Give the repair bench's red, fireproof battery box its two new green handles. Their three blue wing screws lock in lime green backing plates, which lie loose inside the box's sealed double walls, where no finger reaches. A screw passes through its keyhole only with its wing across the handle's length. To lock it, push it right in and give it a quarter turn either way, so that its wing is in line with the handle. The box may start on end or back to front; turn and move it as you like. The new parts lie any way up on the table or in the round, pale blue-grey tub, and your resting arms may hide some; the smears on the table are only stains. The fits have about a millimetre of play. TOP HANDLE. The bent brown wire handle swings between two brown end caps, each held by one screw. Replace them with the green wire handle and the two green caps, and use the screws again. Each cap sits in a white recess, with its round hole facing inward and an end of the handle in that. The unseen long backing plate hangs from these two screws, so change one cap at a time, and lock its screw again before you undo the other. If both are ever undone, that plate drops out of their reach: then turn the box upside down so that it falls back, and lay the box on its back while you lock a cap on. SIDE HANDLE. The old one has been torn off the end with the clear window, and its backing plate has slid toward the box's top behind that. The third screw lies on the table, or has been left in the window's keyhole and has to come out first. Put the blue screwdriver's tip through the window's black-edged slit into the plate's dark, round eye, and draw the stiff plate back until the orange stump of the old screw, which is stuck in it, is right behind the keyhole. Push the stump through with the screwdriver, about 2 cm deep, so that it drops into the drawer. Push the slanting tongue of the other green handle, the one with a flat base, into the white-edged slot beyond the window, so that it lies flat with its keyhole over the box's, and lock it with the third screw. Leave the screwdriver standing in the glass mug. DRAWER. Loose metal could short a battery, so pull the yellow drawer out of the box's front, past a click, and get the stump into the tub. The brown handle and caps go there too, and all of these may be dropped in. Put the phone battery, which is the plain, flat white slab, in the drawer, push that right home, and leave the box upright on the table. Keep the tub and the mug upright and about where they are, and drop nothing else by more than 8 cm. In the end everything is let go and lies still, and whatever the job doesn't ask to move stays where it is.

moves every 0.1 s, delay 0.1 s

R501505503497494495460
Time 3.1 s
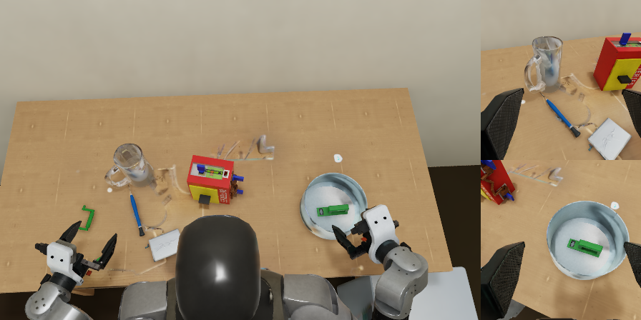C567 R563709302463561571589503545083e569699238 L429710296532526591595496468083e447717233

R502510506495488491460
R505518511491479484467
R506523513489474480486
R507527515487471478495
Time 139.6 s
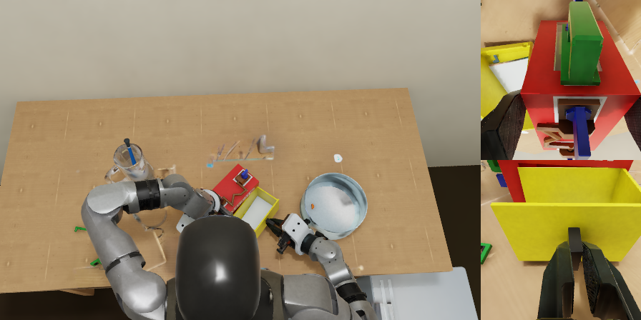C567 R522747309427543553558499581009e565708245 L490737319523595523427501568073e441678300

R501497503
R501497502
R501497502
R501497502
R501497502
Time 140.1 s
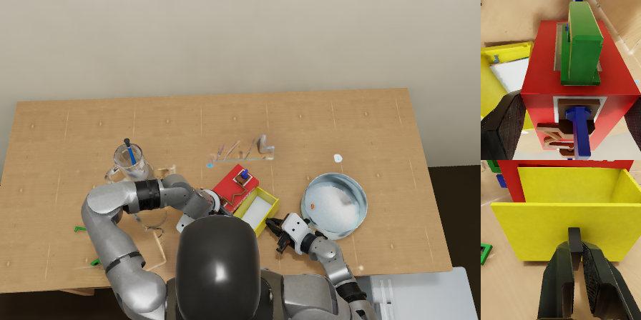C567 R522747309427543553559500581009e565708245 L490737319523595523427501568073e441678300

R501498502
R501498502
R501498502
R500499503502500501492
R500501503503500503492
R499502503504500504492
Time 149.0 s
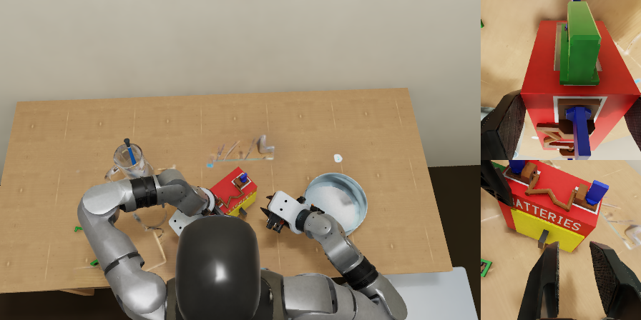C567 R519724317438564545542478588024e573697264 L487736319524596517441501581073e440675299

R522509504482490461500 L500492509502526497490
R524510504482490460500 L500492509502527497490
R527511506482492459500 L501493508501525496490
R529510509484492459500 L502494507501524496490
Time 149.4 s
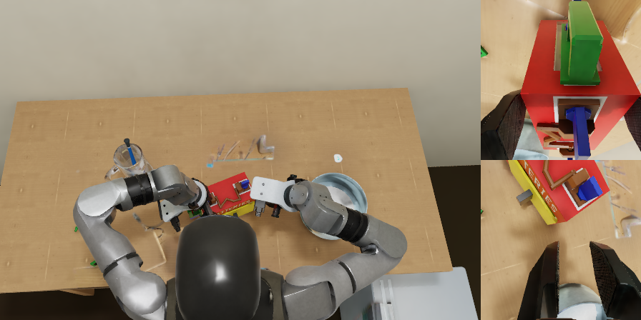C567 R521722319467591524509477597024e569682289 L484736321529595508468502595073e438674298

R530508511485493459500 L504497504501516497490
R529505512487492459500 L507500501501509497490
R526502513489493463500 L508502499500504497490
R524499515492494468500 L508504498500503497490e505493502
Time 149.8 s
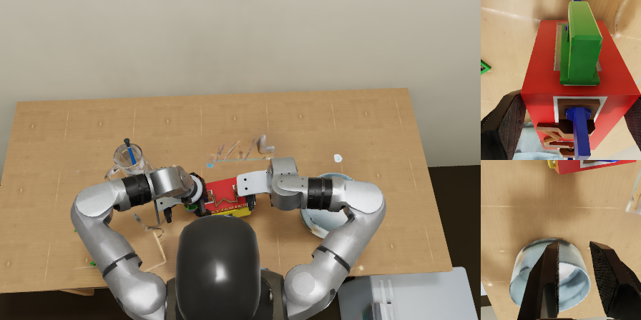C567 R526722322512599509482493598024e556668302 L483737322529595506478500598073e438672298

R519498514495497477500 L509502498500503496490e505490502
R514496513499499484500 L510499498500502496490
R508496511501502493500 L510499498499502496490
R504495510503503498500e495493500 L510499498499502496490
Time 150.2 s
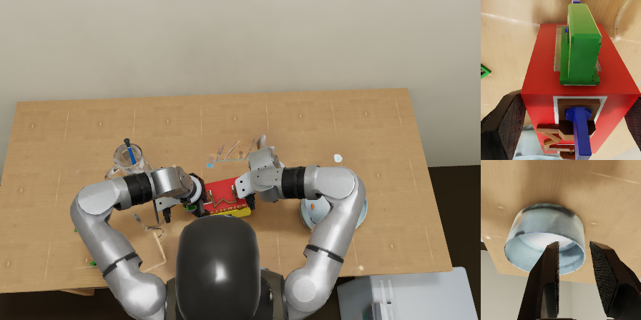C567 R531723324534594504475505597024e547663305 L483737322529595506480500598073e439671298

R501494510504503500500e498494499 L510499498499502496490
R500495508504503501500 L510499497500502496490
R500496508504503501500 L510499497500502496490
R500495508504504502500 L510499497500502496490
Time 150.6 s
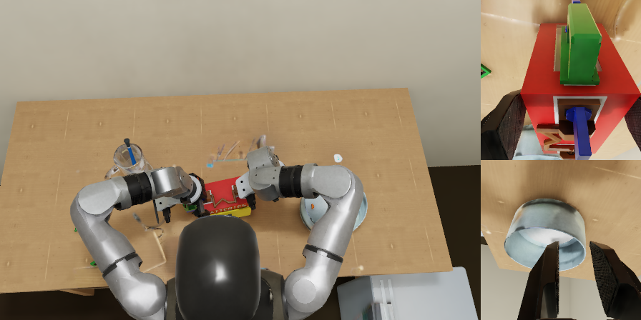C567 R531723324535593504475506597024e546662305 L483737322529595506479500598073e439670298

R500495508504503502500 L510499498500502496490
R499497506503502501500 L510499498500502496490
R499498503 L510499498500502496490
R500499502 L510499498500502496490
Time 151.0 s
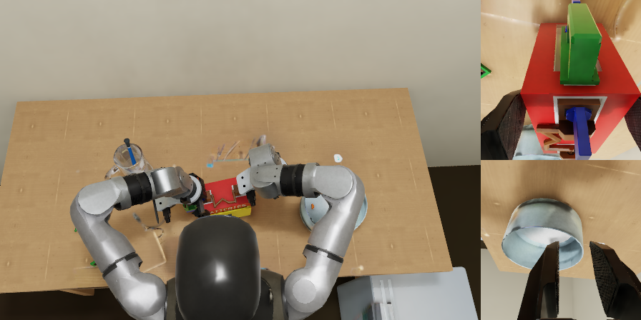C567 R531722326534594505478502598024e547662305 L483737322529595506479500598073e439670298

L510499498500502496490
L510499498500502496490
L507499499500501497490
L504500499500501499490
L502500499
L500500500500500500490
L502500499500501500514e504492501
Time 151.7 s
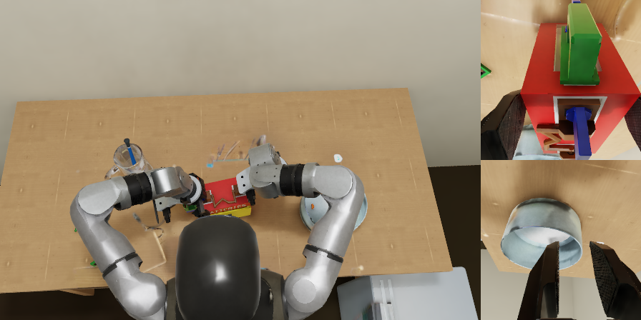C567 R531722326534594506478502598024e547662305 L483737322529595506480500598073e439670298

L502500499500501500511e504492501
L502500499499500499509
L503498500
L503497501
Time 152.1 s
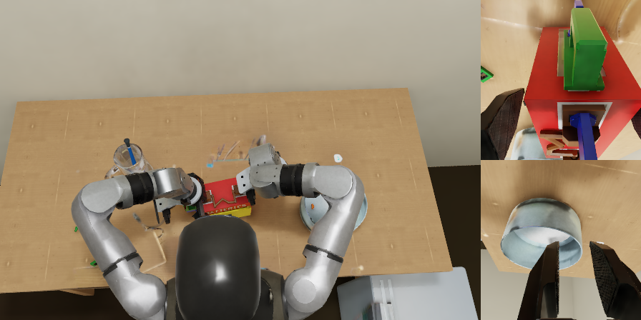C567 R531722326534594506478502598024e547662305 L482738322528596505481501598082e440669298

L503497502
L502497501
L501498501
hold
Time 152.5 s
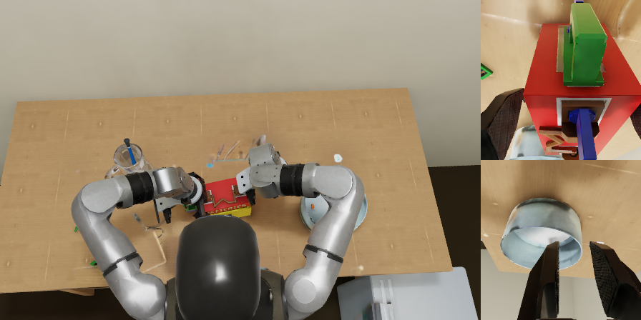C567 R531722326534594506478502598024e547662305 L483738322529595505480501598082e440668298

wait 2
L497491500
L494481499
L488472496499495501500
L484468492498490503500
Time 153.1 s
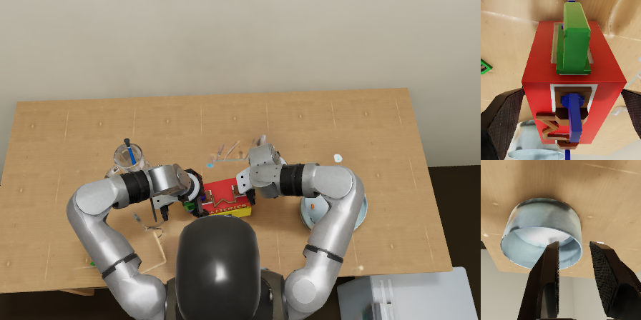C567 R531722326534594506478502598024e547662305 L481732323529595507478500598082e438665296

L479472489495477505500
L475478488493467507500
R490496500e489494502 L473482485490461508500
R479493501499499500500e480492504 L472482486490459509500
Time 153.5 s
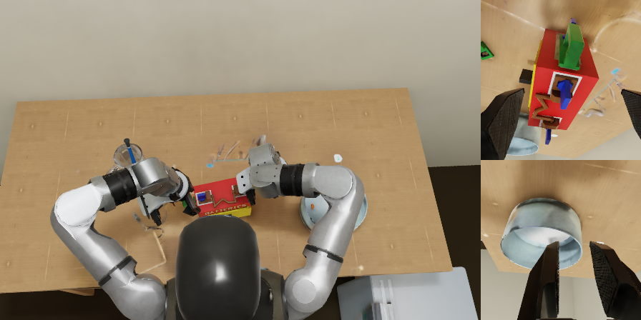C567 R530721327534594508477500597024e544662306 L472722320519597511446501584082e435658291

R464495499498499500500 L474484486490462508500
R456498499 L476487486491465507500
R455501499 L482492488492473505465
R461502501499502501500 L486495490493480504465
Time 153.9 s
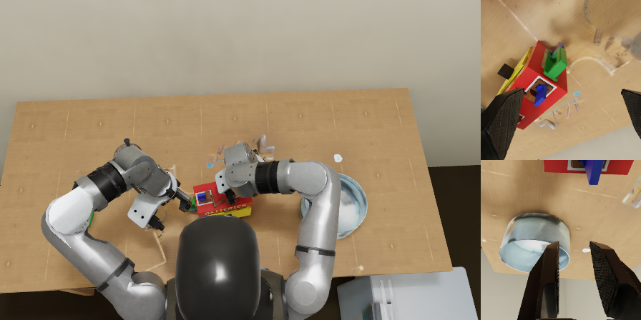C567 R515720327534593508473501596024e533661307 L464716317507599509417501555069e435653288

R473504500 L492499495496489502478
R481503501 L496501497498495501495
R491502500 L499502499
R497501499e494497498
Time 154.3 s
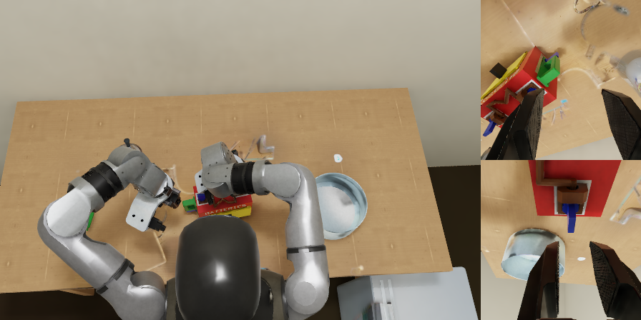C567 R507721327534594508474501597024e525663307 L462715316505600507412501547047e435652287

Re497496499 L499501499
R501501497 L499501499
R501502498
R500502499
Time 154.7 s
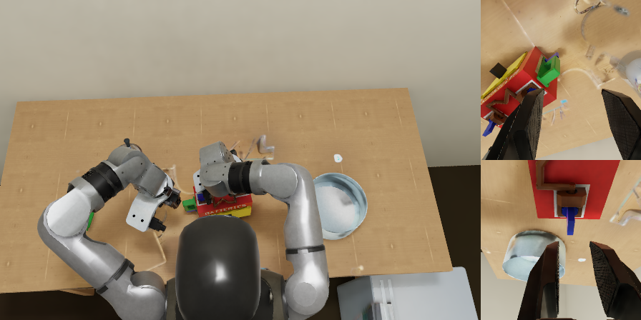C567 R507721327534594507475502597024e524662307 L462715316504600506412501547047e435652287

R500501499
hold
hold
hold
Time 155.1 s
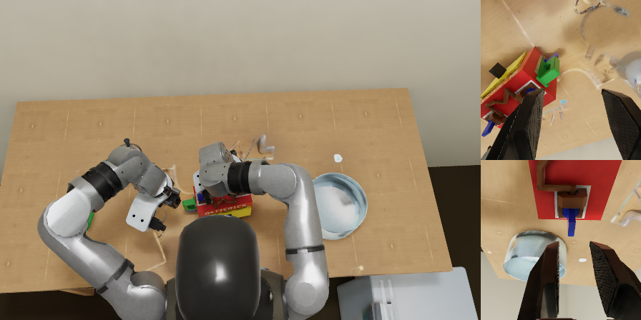C567 R507721327534594507475502597024e523663307 L462715316504600506412501547047e434652287

hold
R500506499
R501513498
R501516499
R500515500
